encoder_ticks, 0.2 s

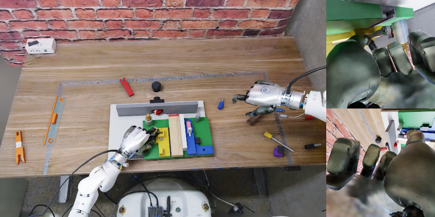R joints -55 -73 8 -89 -17 64 19, 465 -294 260, -1 45 -89, -66 -67 -33, 52, tips 38 -130 243, 40 -194 244, 32 -140 150, 53 -143 142, 67 -149 120. L joints 70 22 12 -93 71 -30 25, 456 23 56, 35 -73 -59, 78 -13 62, 0, tips 0 163 227, -2 170 229, 4 149 142, 22 154 132, 41 162 118. Camera 0 22 1123, 48 -2 -88, -5 -100 0
1420,1217,2139,1034,1860,2776,2265,52,38,-130,243,40,-194,244,32,-140,150,53,-143,142,67,-149,120,2845,2294,2188,995,2853,1711,2337,0,0,163,227,-2,170,229,4,149,142,22,154,132,41,162,118

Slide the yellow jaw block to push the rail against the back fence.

1420,1217,2139,1034,1860,2776,2265,55,38,-130,243,40,-194,243,32,-140,150,53,-143,142,67,-149,120,2843,2300,2198,996,2849,1717,2336,0,0,162,228,-2,170,229,4,149,142,22,153,132,41,162,118
